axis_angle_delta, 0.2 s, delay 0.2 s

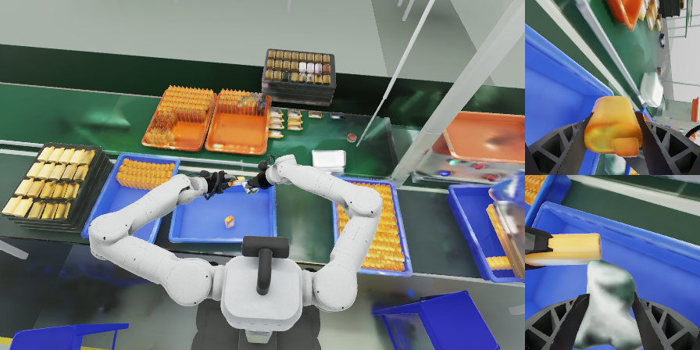R 474 78 168, 12 60 -79, 47 -74 -49, 41. L 485 147 190, 50 -70 -50, 29 -41 86, 40. Camera -189 10 1273, 55 1 -83, 5 -100 2

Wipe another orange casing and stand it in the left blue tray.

right position: -2.0 3.1 2.2; rotation: 0.86 -0.29 0.42 0.8; gripper: 0.0
left position: -0.1 -0.2 0.1; rotation: -0.60 -0.05 -0.80 0.5; gripper: 0.0
